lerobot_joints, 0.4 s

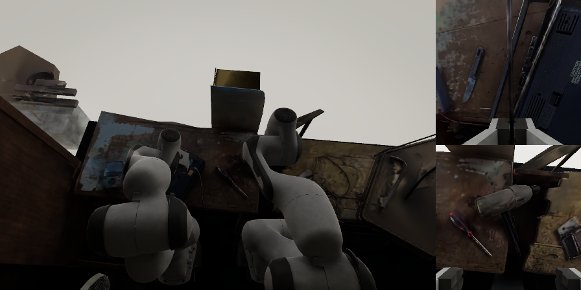R joints -1 -39 0 -160 0 121 45, 326 -206 313, 0 -1 -100, -2 -100 1, 78. L joints 14 -18 -11 -167 19 145 44, 323 246 177, -6 24 -97, -19 -95 -23, 3. Camera -110 12 1247, 45 -1 -89, -1 -100 0
{"right_j1.pos": -0.8, "right_j2.pos": -38.9, "right_j3.pos": 0.1, "right_j4.pos": -159.7, "right_j5.pos": -0.1, "right_j6.pos": 120.8, "right_j7.pos": 45.0, "right_grip.pos": 100, "left_j1.pos": 14.3, "left_j2.pos": -18.1, "left_j3.pos": -11.2, "left_j4.pos": -166.8, "left_j5.pos": 18.7, "left_j6.pos": 144.7, "left_j7.pos": 43.7, "left_grip.pos": 4}

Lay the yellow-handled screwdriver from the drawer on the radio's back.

{"right_j1.pos": -0.8, "right_j2.pos": -38.9, "right_j3.pos": 0.1, "right_j4.pos": -159.7, "right_j5.pos": -0.1, "right_j6.pos": 120.8, "right_j7.pos": 45.0, "right_grip.pos": 100, "left_j1.pos": 10.7, "left_j2.pos": -15.0, "left_j3.pos": -18.0, "left_j4.pos": -168.2, "left_j5.pos": 22.2, "left_j6.pos": 149.7, "left_j7.pos": 40.7, "left_grip.pos": 0}
